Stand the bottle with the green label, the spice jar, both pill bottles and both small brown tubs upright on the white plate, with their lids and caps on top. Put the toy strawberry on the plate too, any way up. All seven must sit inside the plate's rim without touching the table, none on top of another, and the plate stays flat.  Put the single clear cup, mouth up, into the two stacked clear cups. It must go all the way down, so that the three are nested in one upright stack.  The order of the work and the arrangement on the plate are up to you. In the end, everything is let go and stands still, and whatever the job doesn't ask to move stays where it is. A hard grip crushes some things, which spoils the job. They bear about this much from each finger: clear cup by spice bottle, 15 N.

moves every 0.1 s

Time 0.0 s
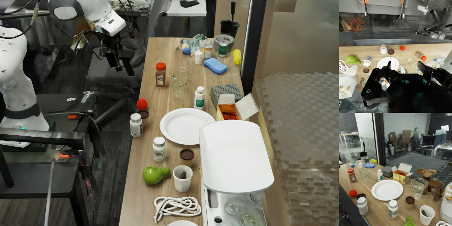C538 R459680546523595521498479598083e329591526

R510520497495489503500
R519539494490477506500
R529562491485468509493
R538576489483464511493
R542585488484466512494
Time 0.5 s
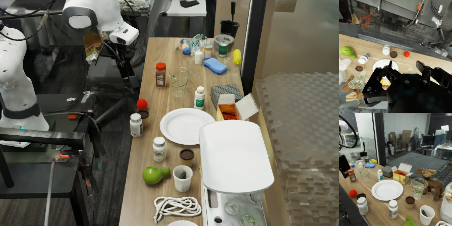C538 R463696544512599512470492595076e345586527

R543590489486468511500
R538585490489475509500
R533579491492481507500
R527562493495487504500
R522548494497491502500
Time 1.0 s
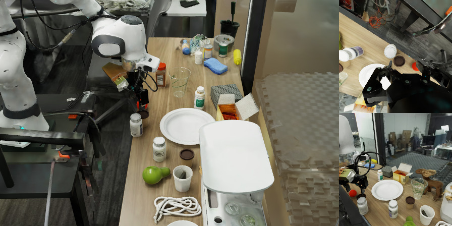C538 R471725542499600502447498585076e381584532

R517528495498495500500
R514512495498496499500
R511502496499497498500
R510497496499498498500
R508496496
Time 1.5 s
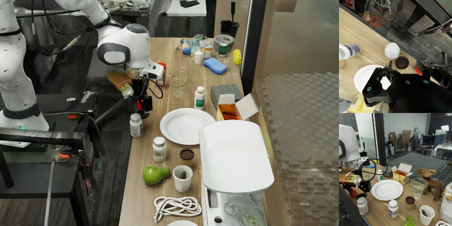C538 R473731542498600500445499584076e389586533

R507497496
R506498497
R503499498
hold
hold
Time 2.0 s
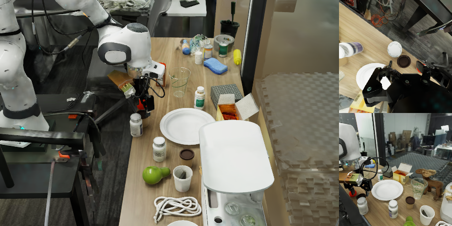C538 R475730541500600500444500583076e390586533

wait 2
R501507501
R503513502
R502517503
R501519503
R500516502
R500513502
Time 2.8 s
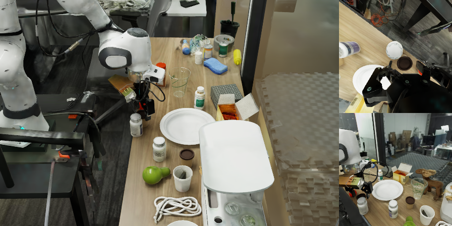C538 R475735541500600499444500583076e394587534

R500507502
R500503502
R501501502
R501500502
R501500502
R500500502
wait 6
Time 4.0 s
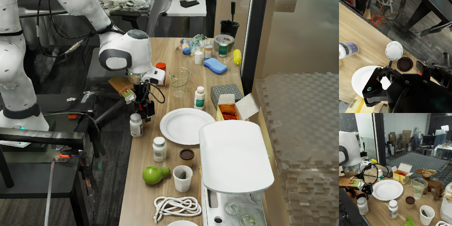C538 R475736542500600500444500583076e395588534

hold
hold
hold
hold
hold
R500500499500500500460
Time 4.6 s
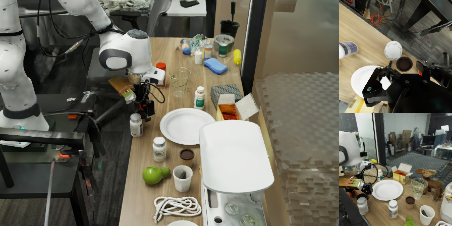C538 R475737542500600500444500583075e395588534

R500500499500500500460
R500500499500500500462
R500500499500500500471
R500500499500500500480
R500501499500500500486
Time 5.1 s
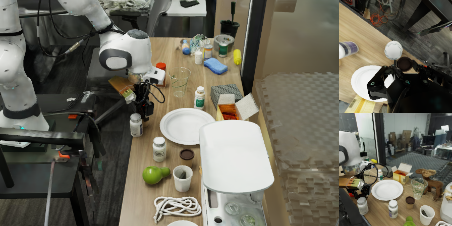C538 R475736542500600500444500583050e395588534

R500501500500500500486
R500501500500500500486
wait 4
R503485500
R505469500
R529462504
R549457508
R568467511
R577480513
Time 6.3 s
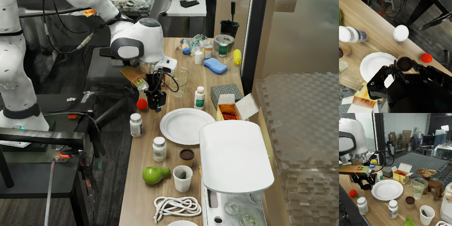C538 R489725544502600500444501583050e396589534

R576498513
R572510512500500503490
R559515510500500503490
R548514508500500503490
R531507505
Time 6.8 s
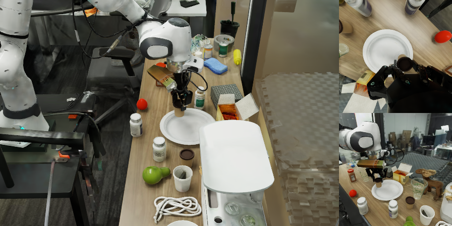C538 R511729548501600500444500583050e412597537

R518500503
R508494502
R503491501
R500490501
R499492501
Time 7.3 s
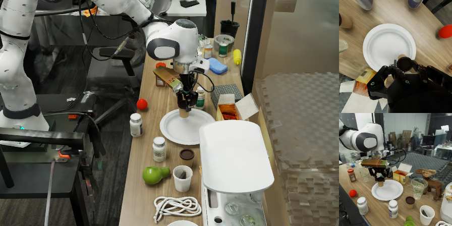C538 R515730549500600500444500583050e416600538

R498494501
R497496500
R497497500
R497497500
R498498500
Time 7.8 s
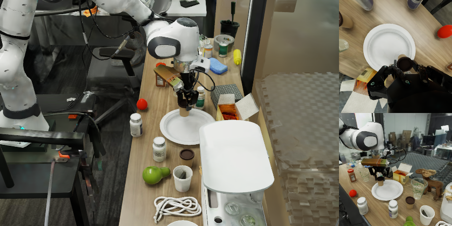C538 R515729549500600500444499583050e415600538

R498499500
R497500500
R497500500
R497501500
R498500500
hold
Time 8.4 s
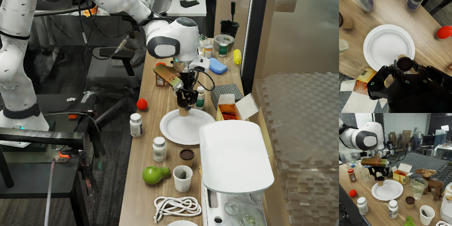C538 R514728549499600500444499583050e415599538

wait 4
R502507500
R503513500
R504517499
R506521499
R507521499
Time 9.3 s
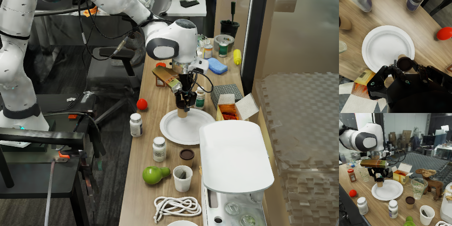C538 R513730549499600500444499583050e415600538

R508521499
R508518499
R507515499
R507512499
R507510499
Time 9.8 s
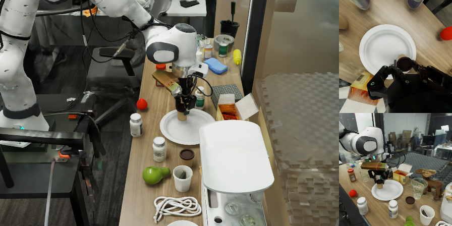C538 R513734549499600500444499583050e417601538

R507508499
R507508499
R507507499
R506506499
R505503499
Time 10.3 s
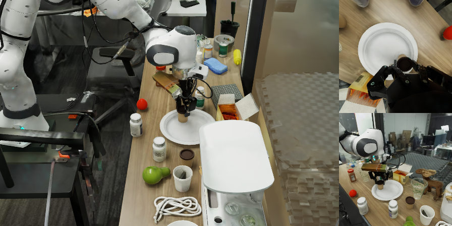C538 R514736549500600500444500583050e418602538

R505500500
R504499500
R502499500
hold
hold
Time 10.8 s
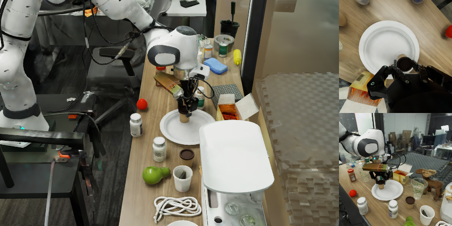C538 R515736548500600500444500583050e419603538

hold
R498499500
R498499500
R498499500
R498499500
R498499500
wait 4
R500499501500500500516
R500499501500500500516
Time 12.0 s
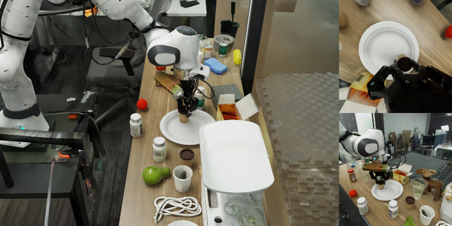C538 R515736548500600500444500583054e419603538

R500499501500500500516
R499500500500500500509
hold
hold
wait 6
R495483502
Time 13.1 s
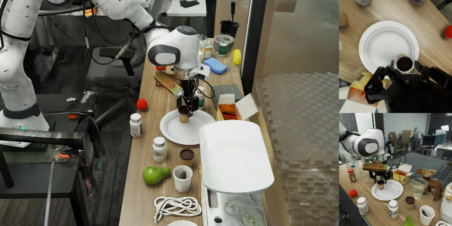C538 R515736549500600500444499583066e418602538

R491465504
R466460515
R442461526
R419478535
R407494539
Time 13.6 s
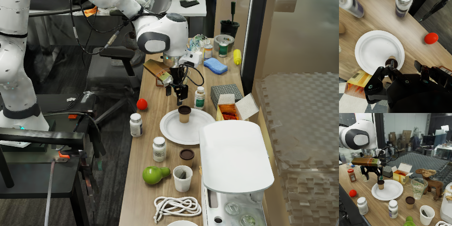C538 R501726556498600502443497582066e407594538

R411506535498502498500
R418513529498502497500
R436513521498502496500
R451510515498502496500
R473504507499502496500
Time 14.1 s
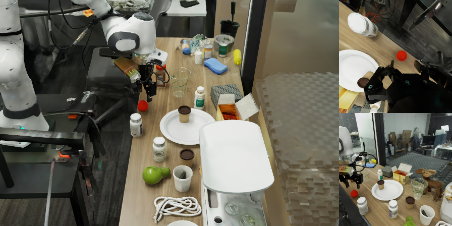C538 R474732567497600501443497582066e394588540

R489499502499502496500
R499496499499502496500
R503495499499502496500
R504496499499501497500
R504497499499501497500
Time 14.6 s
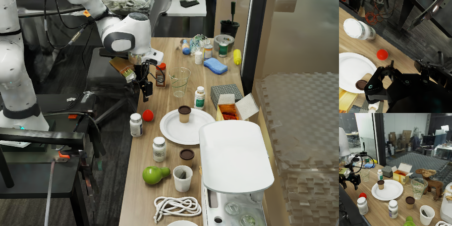C538 R472732567498600501443498582066e392587539

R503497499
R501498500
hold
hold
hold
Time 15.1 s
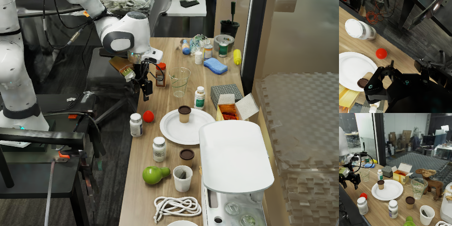C538 R472731568500600500444500583066e391587539

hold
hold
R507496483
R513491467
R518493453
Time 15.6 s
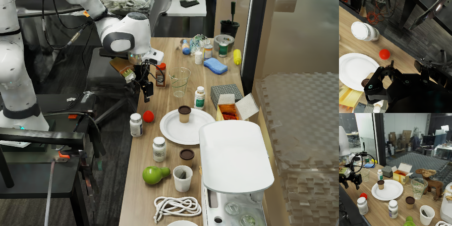C538 R474730563501600500445500584066e391587538

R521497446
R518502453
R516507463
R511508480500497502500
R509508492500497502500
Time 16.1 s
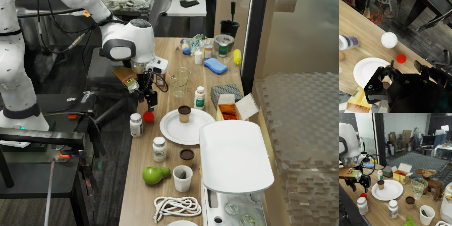C538 R478730547501600500446501584066e392587535

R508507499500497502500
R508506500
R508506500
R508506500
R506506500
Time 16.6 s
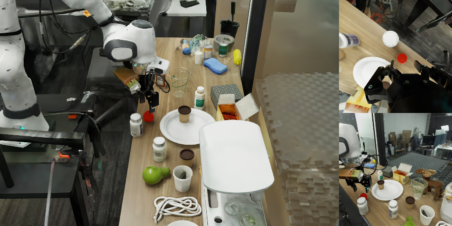C538 R480730547501600499444501583066e393587535

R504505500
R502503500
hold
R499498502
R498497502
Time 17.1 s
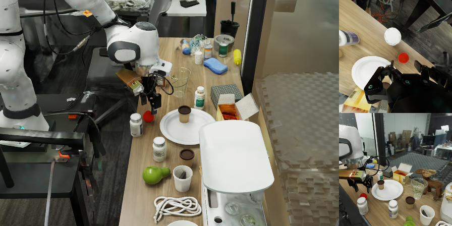C538 R481732547500600499443501582066e396588535

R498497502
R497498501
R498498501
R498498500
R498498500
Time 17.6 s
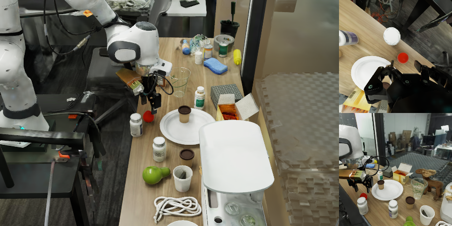C538 R481732547499600499444500583066e396588535

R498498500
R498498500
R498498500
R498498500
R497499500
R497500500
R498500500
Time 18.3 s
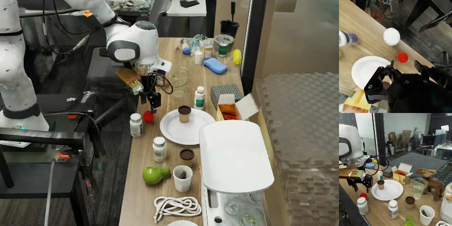C538 R480731547500600500444500583066e395588535

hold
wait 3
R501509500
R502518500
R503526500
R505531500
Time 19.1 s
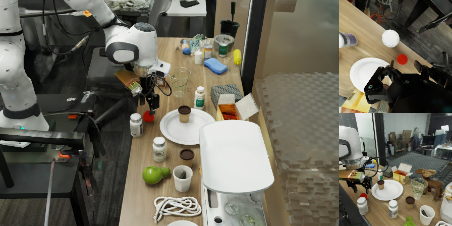C538 R479734547499600500444500583066e396588535

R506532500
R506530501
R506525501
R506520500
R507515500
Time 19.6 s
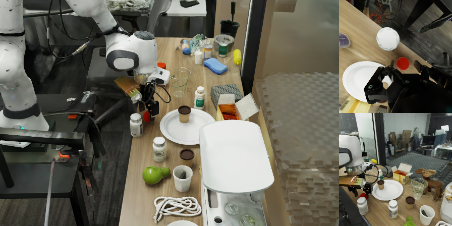C538 R478741547499600499444500583066e401591537

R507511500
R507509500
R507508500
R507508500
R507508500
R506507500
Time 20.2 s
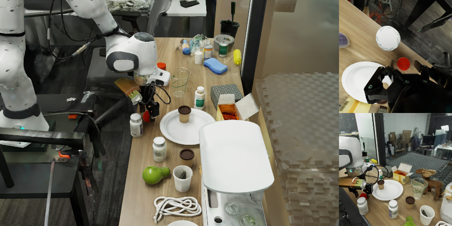C538 R479742547499600500444500583066e402591537

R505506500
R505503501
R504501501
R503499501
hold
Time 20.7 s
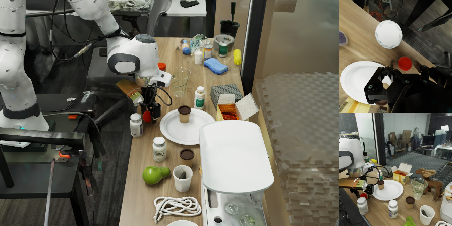C538 R481743548500600500444500583066e404592537

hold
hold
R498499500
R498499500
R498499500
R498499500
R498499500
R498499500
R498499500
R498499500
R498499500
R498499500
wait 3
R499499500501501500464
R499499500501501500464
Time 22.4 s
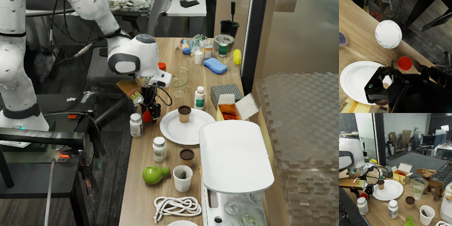C538 R480743548500600500444500583060e404592537

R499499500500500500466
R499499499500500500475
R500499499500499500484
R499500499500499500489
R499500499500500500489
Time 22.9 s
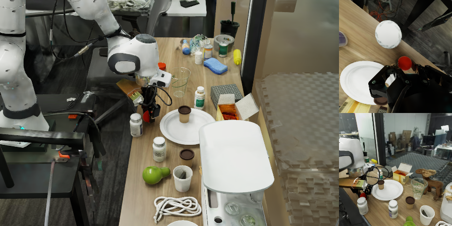C538 R480743548499600500444500583041e404592537

R500500499500500500489
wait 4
R500484500
R500468500
R516458488
R531452475
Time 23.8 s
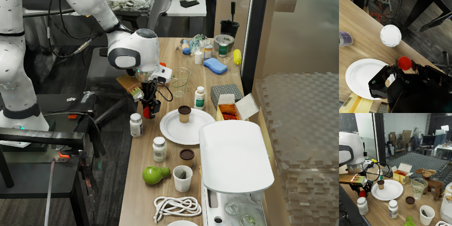C538 R482736547499600501444499583041e401590536

R549465461
R561482451
R561503452
R559519458
R549531470
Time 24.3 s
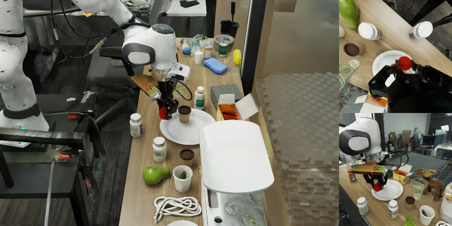C538 R499727531501600501444500583041e403591532

R541535479
R530529489
R522520495
R516512498
R512508499
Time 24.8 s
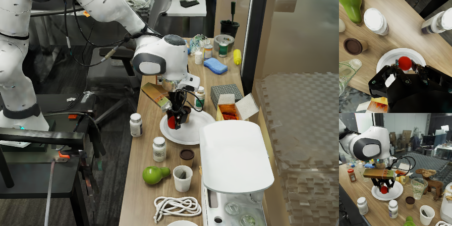C538 R505733527500600500444500583041e412597531

R510506499
R508507499
R505506499
R503505500
R501502501
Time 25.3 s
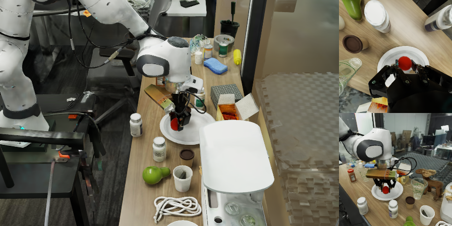C538 R508735527499600500444499583041e414598531

hold
R499498500
R498498500
R498498499
R498498500
R498498500
R498498501
R498498501
R498498501
R498498501
R498498501
R498498500
R498499500
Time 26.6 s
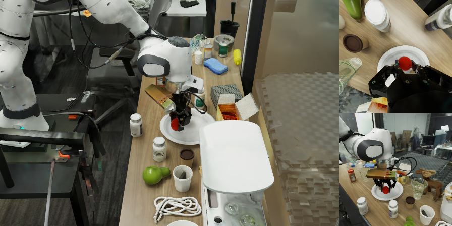C538 R508735527499600500444500583041e415599532

R498499500
R498500500
R498501500
hold
hold
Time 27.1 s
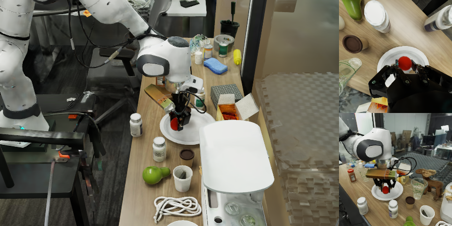C538 R507735527499600500444499583041e414598532

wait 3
R502506500
R503512500
R504516500
R505520500
R506522500
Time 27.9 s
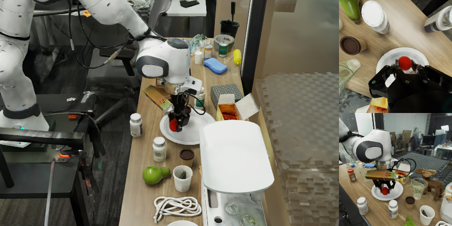C538 R506737527498600500444499583041e415599532

R507522500
R507519500
R506516501
R507512501
R507510501
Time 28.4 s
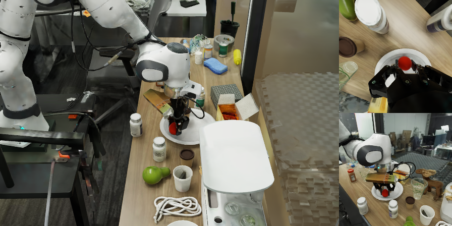C538 R506740527498600500444499583041e417600532

R507509501
R507509501
R507509501
R506508501
R505506500
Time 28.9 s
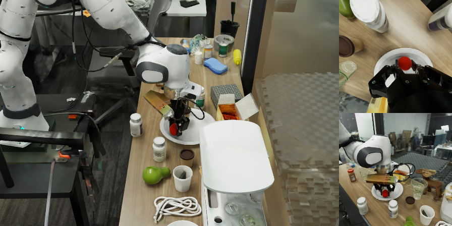C538 R507742527499600500444500583041e418601532

R505503499
R504500499
R504499499
hold
hold
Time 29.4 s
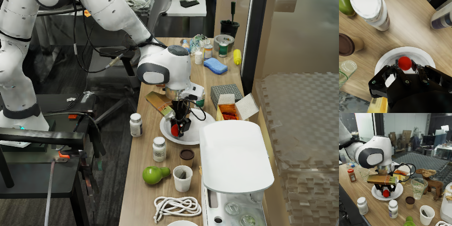C538 R508743527500600500444500583041e419602532

hold
hold
R498499500
R498499500
R498499500
R498499500
R498499500
R498499500
R498499500
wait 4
R499499500500500500519
R499499500500500500519
R499499500500500500519
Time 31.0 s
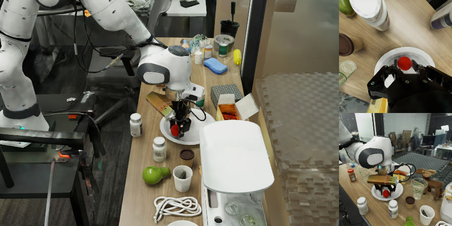C538 R508743527499600500444499583053e419602532

R500498500500500499512
hold
hold
hold
hold
hold
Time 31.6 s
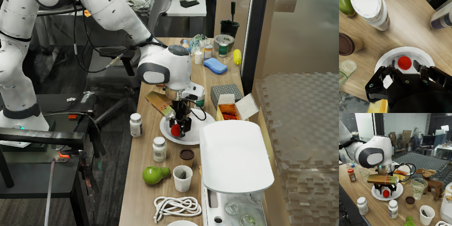C538 R508743527500600500444500583061e418602532

hold
hold
hold
R500484501
R501466502
R508446516500507500500
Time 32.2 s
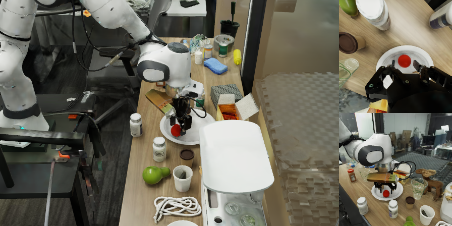C538 R509738527501600501444500583061e416600532

R513432529500512501500
R523437549499522502496
R532447563499528502500
R539469571498532502500
R544486572498535503500
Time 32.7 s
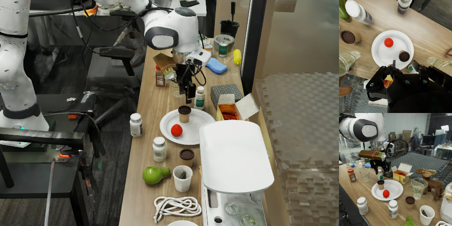C538 R517716548502600502469498595056e410596537

R544502566498533503500
R546513559498530503500
R541519545497522503500
R536521535497517503500
R527517519497511503500
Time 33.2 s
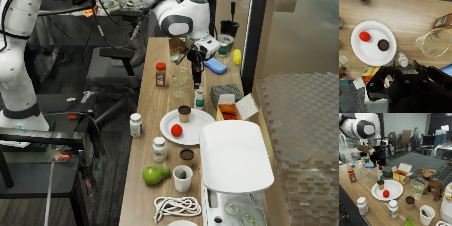C538 R527717569502600503496498600056e418603545

R519512509497507503500
R513508501497505502500
R509506499497504502500
R507505500498504502500
R506505501498503502500
